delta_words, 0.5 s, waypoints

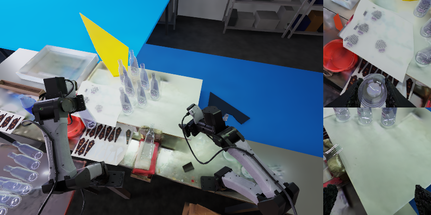R 121 718 417, -53 58 62, 75 -2 66, 94. L -382 603 442, -17 76 63, 97 2 24, 28. Camera 960, -1 82 57, 100 1 0

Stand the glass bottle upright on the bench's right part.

R left 50 up 9 near 16 tipaway 7 ccw 8 tipleft 8 L right 102 up 12 away 3 tipaway 3 cw 23 tipright 1 close 28
